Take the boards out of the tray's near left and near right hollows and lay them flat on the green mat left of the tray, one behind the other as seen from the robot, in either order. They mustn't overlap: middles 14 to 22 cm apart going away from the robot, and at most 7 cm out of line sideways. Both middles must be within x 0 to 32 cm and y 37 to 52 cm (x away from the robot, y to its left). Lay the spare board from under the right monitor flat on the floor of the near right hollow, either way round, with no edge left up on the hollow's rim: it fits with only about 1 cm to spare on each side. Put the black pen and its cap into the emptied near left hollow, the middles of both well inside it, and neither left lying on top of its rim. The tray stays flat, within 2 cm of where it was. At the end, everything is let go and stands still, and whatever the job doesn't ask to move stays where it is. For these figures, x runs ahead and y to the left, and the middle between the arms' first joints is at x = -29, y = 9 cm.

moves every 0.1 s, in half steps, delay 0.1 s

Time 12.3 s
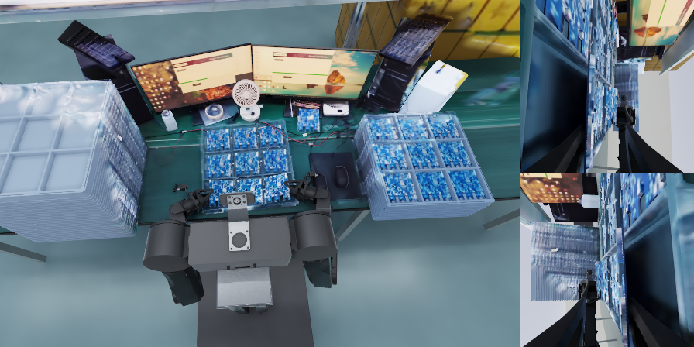C563 R524798388411512543511599497039e563786289 L444798380581513557513401504038e420789275

R497462503511494497500 L500462508511500500500e483498503
R496464504510498498500 L501478501507504504500
R495466506510498498500 L499482501
R495464506511498500500 L499482501
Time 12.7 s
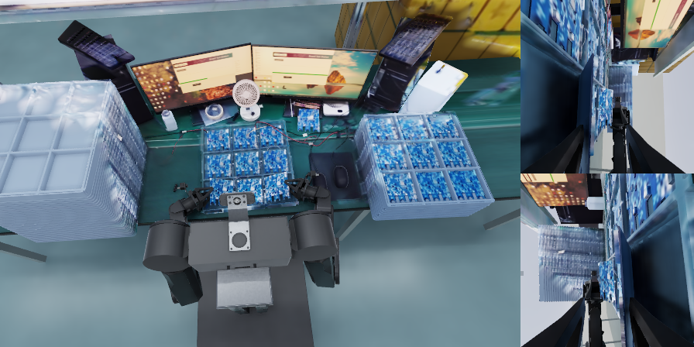C563 R524796388410510543509599496039e565786289 L444795381581510558510401503038e419789275

R496466507511498500500 L499482501
R497472506510498498500 L499486501
R499482504 L499490501
R499490504 L499494501
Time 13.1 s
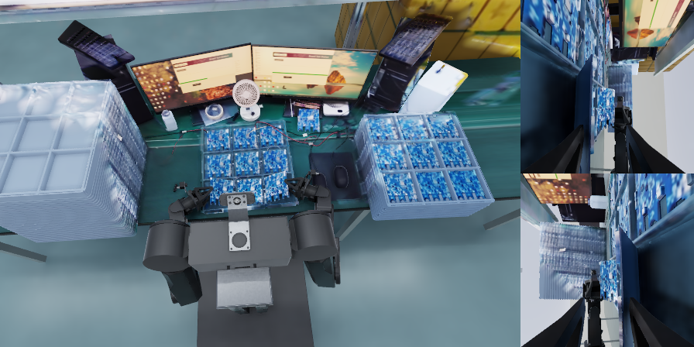C563 R524793388410510543510599500039e565786289 L444794381581510558511401502038e418789275

R500494503 L500496503
R500496503 L500496503
R500496503
R500496503
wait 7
R487500499499500480491 L511500500498500520491
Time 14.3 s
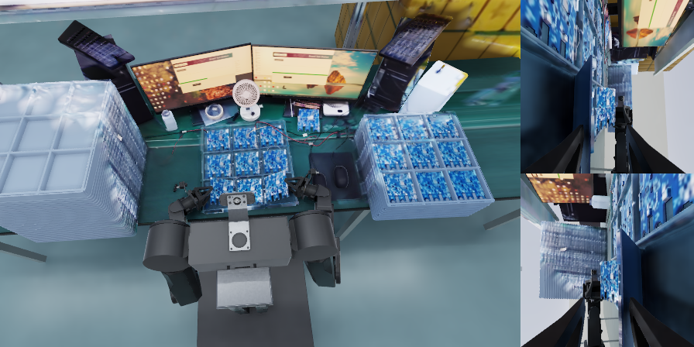C563 R524793389410509543510599501039e566785290 L444793381581510558511401501038e418789275

R477502498501500460491 L523500502496500540491
R477500492507496454482 L523498499500502544482
R483512489507496454487 L517506499500502544487
R493522490503498467477 L506518497497502533477
